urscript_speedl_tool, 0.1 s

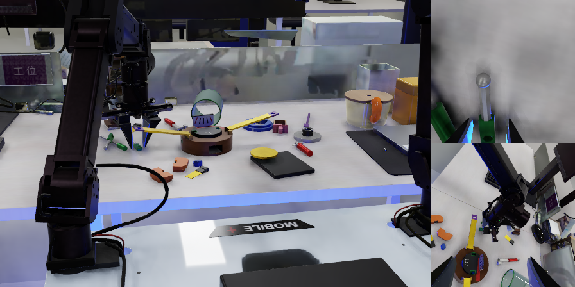R 102 71 1104, -91 40 -4, -26 -50 83, 60. L -175 424 1149, 0 100 1, 89 0 45, 28. Camera 437, 0 35 94, 100 -1 0

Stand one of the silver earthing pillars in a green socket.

speedl(in_tool([0.000, 0.000, 0.000, 0.00, 0.00, 0.00]), a=5) # right
rq_move(78) # right
speedl(in_tool([0.000, 0.000, 0.000, 0.00, 0.00, 0.00]), a=5) # left
rq_move(255) # left
